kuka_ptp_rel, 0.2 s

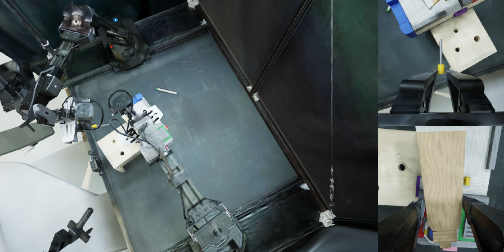R joints 8 7 -7 2 67 -9, -78 -1 224, -9 35 -93, 96 29 2, 39. L joints -41 26 -30 22 104 -110, -236 88 210, 39 -13 -91, -31 -95 0, 10. Camera -40 -298 1037, 13 27 -95, 90 -44 0

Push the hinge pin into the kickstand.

R: PTP_REL {A1 -0.56, A2 2.55, A3 -1.25, A4 -0.48, A5 -2.72, A6 4.27}
R: GRIP(0.0)
L: PTP_REL {A1 0.02, A2 -0.04, A3 0.07, A4 0.01, A5 0.04, A6 -0.30}
L: GRIP(0.0)
